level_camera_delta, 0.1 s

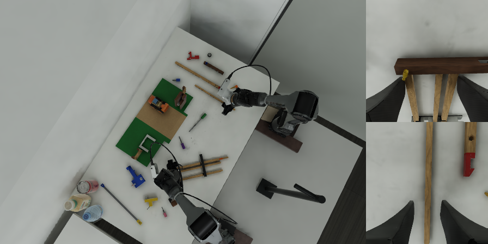R 213 1411 331, -21 97 14, 54 0 84, 32. L -22 1419 -11, 24 97 6, -21 -1 98, 65. Camera 1440, 0 99 17, 100 0 0

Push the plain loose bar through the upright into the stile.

R500508500500500500501 L500500500500500500460
